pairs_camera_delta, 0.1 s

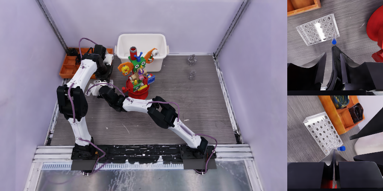R -239 -51 1042, -53 -51 68, 46 -84 -28, 0. L -235 -96 1008, 8 17 98, 97 21 -12, 33. Camera 968, 0 -49 -87

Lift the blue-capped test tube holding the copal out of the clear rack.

R: position x=-18 y=-7 z=+22 rotation rx=-0.5 ry=+0.5 rz=-0.4 | L: grip=+1
